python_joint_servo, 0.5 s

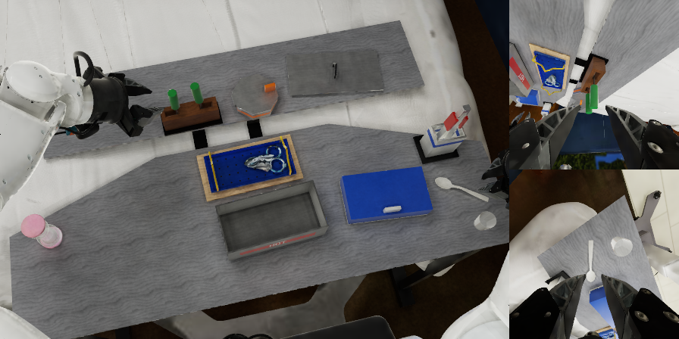R joints 44 -69 -132 -102 -82 34 -34, 303 -437 220, 14 21 -97, -83 56 0, 32. L joints 154 52 -125 -69 88 -5 47, 562 147 313, 29 -65 -70, 92 40 0, 42. Camera 72 65 1143, 35 -8 -93, -22 -98 0
right.servo_j([0.761, -1.209, -2.309, -1.777, -1.433, 0.600, -0.586])
right.gripper.move(0.032)
left.servo_j([2.684, 0.909, -2.174, -1.212, 1.543, -0.080, 0.821])
left.gripper.move(0.042)

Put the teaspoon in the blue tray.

right.servo_j([0.722, -1.192, -2.286, -1.757, -1.434, 0.601, -0.561])
right.gripper.move(0.031)
